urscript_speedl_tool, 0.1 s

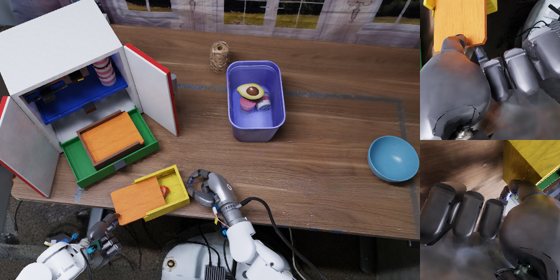R -69 1078 390, -84 49 23, -38 -24 -89, 0, tips -45 -158 227, -45 -162 227, -22 -139 132, -6 -145 127, 10 -152 120. L -268 1082 283, 61 28 74, -5 95 -31, 16, tips -50 155 220, -49 179 220, -24 151 121, -4 154 117, 18 153 117. Camera 1118, 0 90 45, 100 0 0

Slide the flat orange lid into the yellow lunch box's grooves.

speedl(in_tool([0.000, 0.000, 0.000, 0.00, 0.00, 0.00]), a=5) # right
rq_move(255) # right
set_thumb([0.000, 0.000, 0.000]) # right
set_index([0.000, 0.000, 0.000]) # right
set_middle([0.000, 0.000, 0.000]) # right
set_ring([0.000, 0.000, 0.000]) # right
set_little([0.000, 0.000, 0.000]) # right
speedl(in_tool([-0.001, -0.028, 0.023, -0.12, -0.02, 0.03]), a=5) # left
rq_move(255) # left
set_thumb([0.022, 0.040, -0.017]) # left
set_index([0.013, -0.036, -0.013]) # left
set_middle([0.000, 0.000, 0.000]) # left
set_ring([0.000, 0.000, 0.000]) # left
set_little([0.000, 0.000, 0.000]) # left
